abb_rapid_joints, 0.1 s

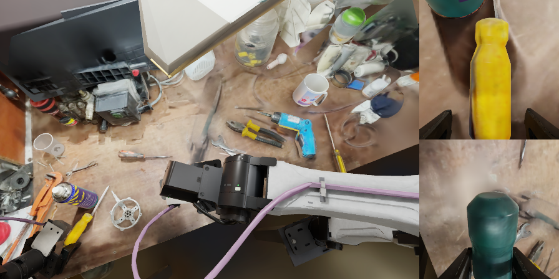R joints 60 91 76 -57 15 -25, 214 -28 189, 38 13 -92, 92 -16 35, 30. L joints 39 90 32 -28 28 84, 220 387 20, 35 -33 -88, -71 -70 -2, 58. Camera 97 -9 700, 39 -14 -91, -34 -94 0
T_ROB_R: MoveAbsJ [59.9,91.1,76.3,-57.0,14.9,-24.9], vmax, fine, tool0;
T_ROB_R: g_MoveTo 30.4;
T_ROB_L: MoveAbsJ [39.2,90.5,32.5,-27.9,27.9,83.8], vmax, fine, tool0;
T_ROB_L: g_MoveTo 58.3;

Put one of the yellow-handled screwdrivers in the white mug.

T_ROB_R: MoveAbsJ [60.3,82.3,74.0,-58.0,21.6,-18.4], vmax, fine, tool0;
T_ROB_R: g_MoveTo 0.0;
T_ROB_L: MoveAbsJ [37.8,91.0,32.0,-26.4,29.4,82.0], vmax, fine, tool0;
T_ROB_L: g_MoveTo 57.6;
